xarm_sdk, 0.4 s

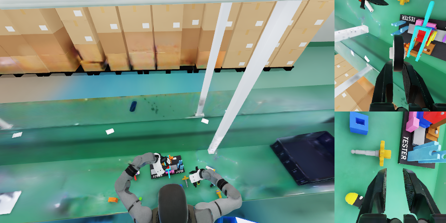R 252 -155 78, 26 56 -78, 88 21 44, 21. L 301 22 259, 22 -56 -80, -13 79 -60, 12. Camera -47 25 1129, 66 -4 -75, -7 -100 -1
right.set_servo_cartesian([251.5, -155.1, 78.4, 150.9, -26.1, 117.1])
right.set_gripper_position(222)
left.set_servo_cartesian([300.8, 21.9, 259.3, -143.2, 6.0, -166.3])
left.set_gripper_position(123)

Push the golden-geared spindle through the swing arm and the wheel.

right.set_servo_cartesian([243.9, -161.7, 59.1, 155.8, -26.4, 112.8])
right.set_gripper_position(218)
left.set_servo_cartesian([301.0, 22.0, 259.2, -143.2, 6.1, -166.3])
left.set_gripper_position(0)
